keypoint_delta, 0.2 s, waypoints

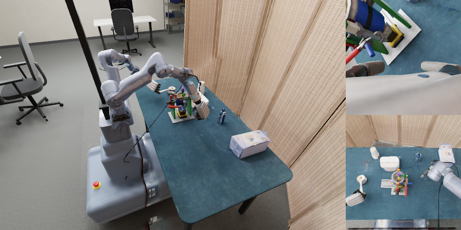R 159 711 850, -27 70 66, 77 56 -29, 55, tips -11 100 120, -24 146 135, -28 82 82, -48 88 81, -64 89 70. L -127 805 1278, 61 73 32, 48 -1 -88, 20, tips -17 108 104, -2 127 134, 8 89 66, 27 85 67, 45 85 61. Camera 873, -1 65 76, 100 1 0

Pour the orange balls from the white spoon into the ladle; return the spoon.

R500500500494496502506504498t500500500i500500500 L498499500491499517510498482t500500500i500501500r500500500
